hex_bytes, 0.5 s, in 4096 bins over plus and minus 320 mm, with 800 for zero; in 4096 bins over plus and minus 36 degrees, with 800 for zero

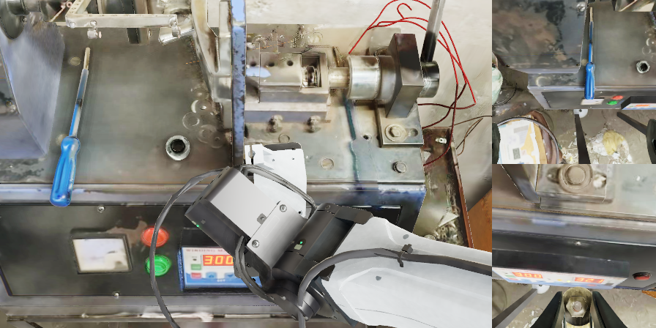R 45 650 235, -2 85 52, 99 -4 10, 19. L -261 389 272, -1 89 46, 100 0 2, 98. Camera 1019, 2 90 43, 100 -2 0

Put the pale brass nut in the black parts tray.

756B6086772274499FFF3800800800800800800000
